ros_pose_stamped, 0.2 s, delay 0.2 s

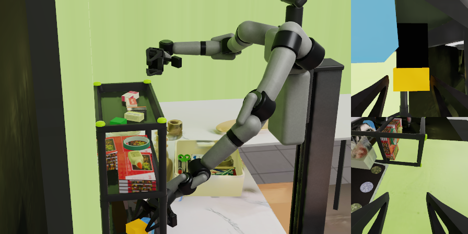R 470 -259 430, 43 90 -11, 0 12 99, 58. L 591 370 108, 74 47 -49, -53 85 1, 65. Camera 753 1793 1003, -17 -92 -35, -98 19 0
right_pose: {position: {x: 0.4703, y: -0.2592, z: 0.4299}, orientation: {x: 0.147, y: 0.731, z: 0.646, w: 0.165}}
right_gripper: {position: 0.0583}
left_pose: {position: {x: 0.5913, y: 0.3697, z: 0.1081}, orientation: {x: -0.236, y: 0.831, z: 0.143, w: 0.483}}
left_gripper: {position: 0.0647}

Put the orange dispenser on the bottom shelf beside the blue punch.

right_gripper: {position: 0.0588}
left_pose: {position: {x: 0.5818, y: 0.3630, z: 0.1125}, orientation: {x: -0.236, y: 0.831, z: 0.145, w: 0.483}}
left_gripper: {position: 0.0662}
